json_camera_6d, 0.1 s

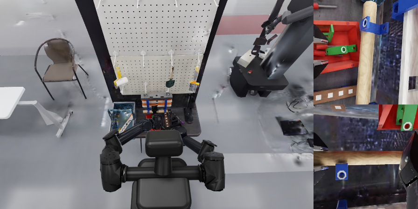R 113 64 1429, -30 -78 55, -1 -57 -82, 24. L -18 137 1393, -8 0 100, 99 -10 8, 27. Camera 1342, -1 -57 -82
{"right": {"position": [0.113, 0.064, 1.429], "rotation": [-0.952, 0.257, -0.165, -0.012, -0.572, -0.820], "gripper": 0.024}, "left": {"position": [-0.018, 0.137, 1.393], "rotation": [-0.100, -0.995, -0.006, 0.992, -0.101, 0.078], "gripper": 0.027}}

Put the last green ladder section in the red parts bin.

{"right": {"position": [0.113, 0.064, 1.430], "rotation": [-0.952, 0.257, -0.166, -0.012, -0.572, -0.820], "gripper": 0.000}, "left": {"position": [-0.030, 0.140, 1.359], "rotation": [-0.103, -0.995, -0.006, 0.992, -0.103, 0.077], "gripper": 0.028}}
